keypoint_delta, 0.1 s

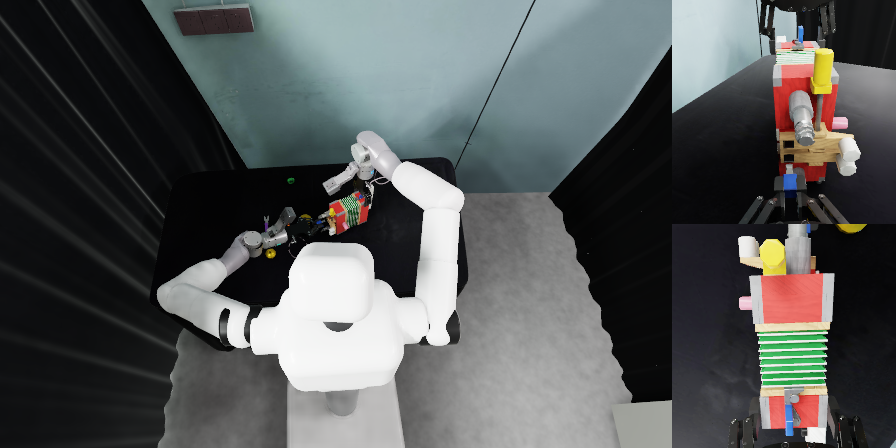R 94 1119 729, 0 100 0, -48 0 88, 60. L -67 1206 663, 85 27 46, 47 0 -88, 13. Camera 1278, 0 88 48, 100 0 0

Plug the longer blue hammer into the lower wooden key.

R500500500481500536519500464 L503500502494500511505500489
